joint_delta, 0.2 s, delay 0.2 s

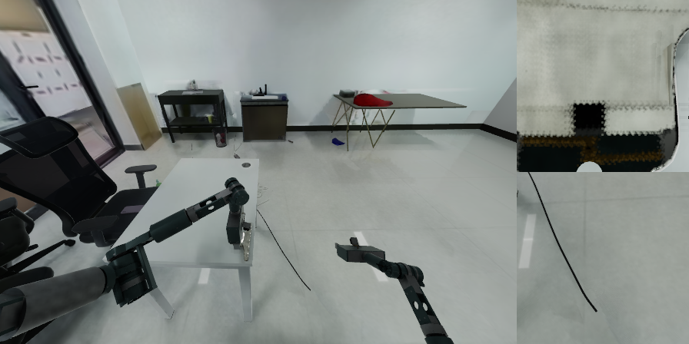R joints -101 78 99 -101 21 46 -8, 589 -401 -100, 72 2 -69, -1 -100 -4, 80. L joints -131 -99 149 -72 -31 101 30, 550 98 26, 0 1 -100, -100 1 0, 80. Torso joints 0. Base. Camera 102 0 671, 82 2 -57, 1 -100 -1

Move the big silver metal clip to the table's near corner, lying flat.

L490500493485491526495500 B500500500
